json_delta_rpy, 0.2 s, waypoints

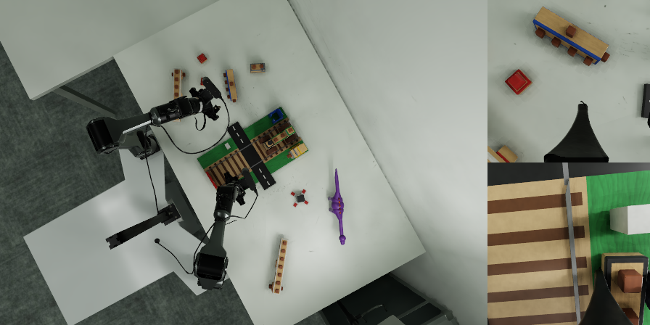R 256 -35 24, 19 0 -98, 0 -100 0, 32. L 326 300 141, 45 8 -89, 20 -98 1, 55. Camera 294 -5 1331, 2 4 -100, 88 -47 0

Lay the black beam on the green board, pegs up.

{"right": {"position": {"x": 0.2, "y": 0.4, "z": -0.9}, "rotation": {"roll": 0.8, "pitch": 0.1, "yaw": -0.1}, "grip": 0.48}, "left": {"position": {"x": -2.7, "y": 23.8, "z": -14.6}, "rotation": {"roll": 0.5, "pitch": 2.6, "yaw": 11.9}, "grip": 0.56}}
